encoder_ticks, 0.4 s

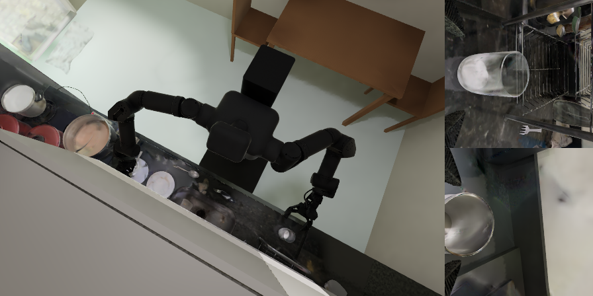R joints 104 -104 -64 -89 -100 -12 -19, 556 -515 99, 81 -14 -57, -17 -99 0, 95. L joints 71 34 32 -109 44 -10 -17, 231 501 64, 85 -7 -53, -9 -100 0, 94. Camera 280 71 1357, -22 -12 -97, -47 88 0
3235,861,1314,1031,907,1912,1832,95,2852,2438,2417,812,2544,1940,1852,94

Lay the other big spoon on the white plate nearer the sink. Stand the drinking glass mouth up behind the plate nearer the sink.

3202,1003,1313,867,983,1955,1813,95,2852,2438,2417,812,2544,1940,1852,95
